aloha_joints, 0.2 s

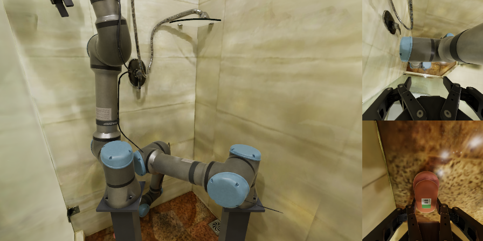R joints 144 10 65 -173 -70 108, 196 410 34, -20 28 -94, -79 -62 -1, 53. L joints 40 -83 -19 -182 97 176, 41 357 1245, 6 -28 -96, -74 -66 15, 87. Camera -564 5 1112, 94 -1 -35, 0 -100 1
[0.700, -1.440, -0.339, -3.174, 1.690, 3.075, 1.00, 2.521, 0.173, 1.143, -3.021, -1.217, 1.880, 0.60]

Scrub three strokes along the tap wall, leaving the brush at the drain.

[0.700, -1.440, -0.339, -3.174, 1.690, 3.075, 1.00, 2.532, 0.185, 1.114, -3.005, -1.201, 1.896, 0.15]
